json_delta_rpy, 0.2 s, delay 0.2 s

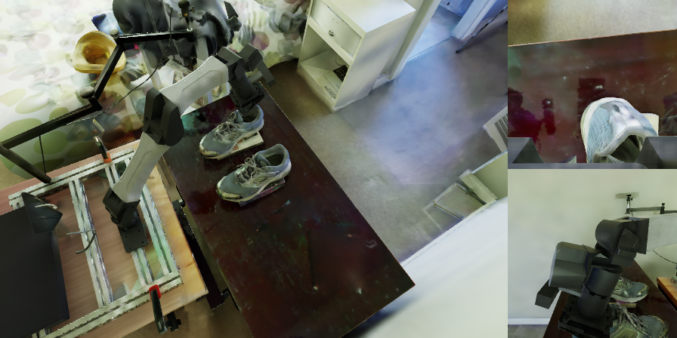R 485 183 87, 32 -1 -95, -3 -100 0, 34. Camera 234 -416 932, 20 40 -90, 90 -44 0

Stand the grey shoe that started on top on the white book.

{"arm": {"position": {"x": -0.3, "y": -0.7, "z": 0.0}}}
